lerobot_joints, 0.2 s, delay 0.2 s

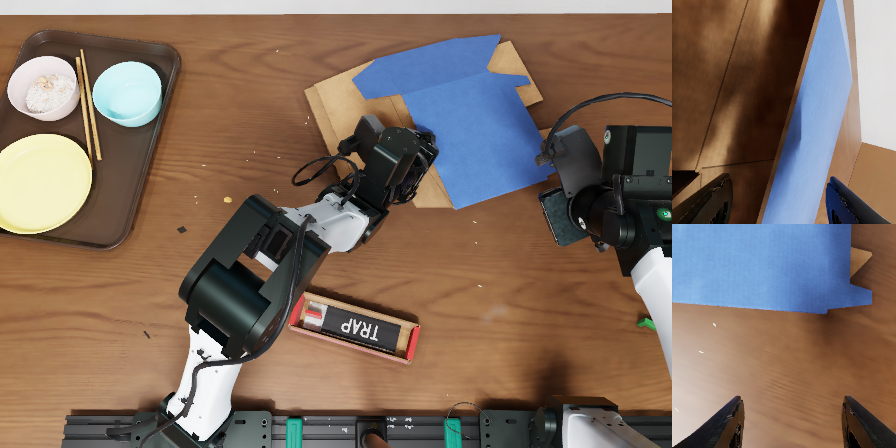R joints 0 72 58 -47 -2 -25, 309 -253 182, 49 2 -87, 36 -91 18, 44. L joints -38 122 66 26 0 -89, 444 -87 72, 69 -52 -51, 38 -34 86, 43. Camera 18 52 908, 33 1 -94, 0 -100 -1
{"right_j1.pos": 0.0, "right_j2.pos": 71.8, "right_j3.pos": 58.0, "right_j4.pos": -46.8, "right_j5.pos": -1.8, "right_j6.pos": -25.1, "right_grip.pos": 49, "left_j1.pos": -38.0, "left_j2.pos": 122.3, "left_j3.pos": 65.9, "left_j4.pos": 26.0, "left_j5.pos": 0.1, "left_j6.pos": -88.5, "left_grip.pos": 48}

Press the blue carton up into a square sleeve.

{"right_j1.pos": 0.0, "right_j2.pos": 71.8, "right_j3.pos": 58.0, "right_j4.pos": -46.8, "right_j5.pos": -1.8, "right_j6.pos": -25.1, "right_grip.pos": 49, "left_j1.pos": -40.4, "left_j2.pos": 131.7, "left_j3.pos": 66.0, "left_j4.pos": 46.3, "left_j5.pos": -1.3, "left_j6.pos": -88.4, "left_grip.pos": 47}
